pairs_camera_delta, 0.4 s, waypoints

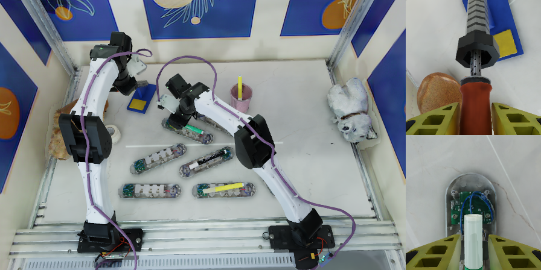R -102 -53 1088, -35 31 88, 43 -78 45, 23. L -286 -174 1013, -17 17 97, 75 66 2, 25. Camera 956, -2 -50 -86

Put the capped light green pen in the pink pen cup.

L: position x=+5 y=-5 z=+18 rotation rx=-0.6 ry=+0.1 rz=+0.4 grip=-25
